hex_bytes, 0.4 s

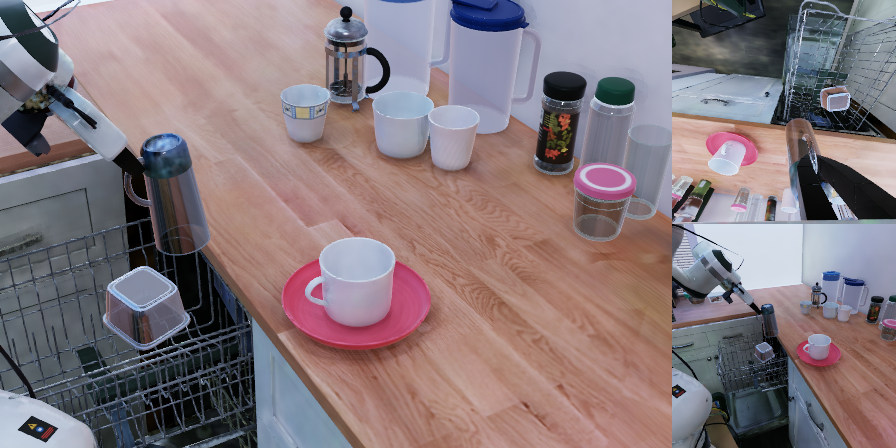R -266 631 1080, 48 84 27, -58 7 81, 9. Camera 798, 0 55 83, 100 0 0

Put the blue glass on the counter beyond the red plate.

57971B9437EF8817F5FFF
